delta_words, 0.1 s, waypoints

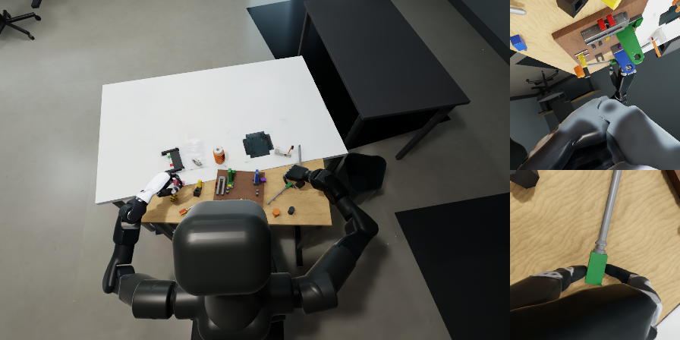R 180 1097 509, -12 98 -18, -80 1 59, 17, tips -22 108 163, -23 147 180, -27 98 112, -46 102 113, -63 103 107. L -289 967 448, 93 37 0, 15 -40 90, 0, tips 47 119 156, 48 146 158, 42 111 102, 62 113 95, 77 117 89. Camera 1125, 1 88 47, 100 -2 0

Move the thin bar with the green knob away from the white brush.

R right 1 down 10 away 4 tipaway 1 close 17t500500500 L right 0 tipleft 1t500500500i500500500
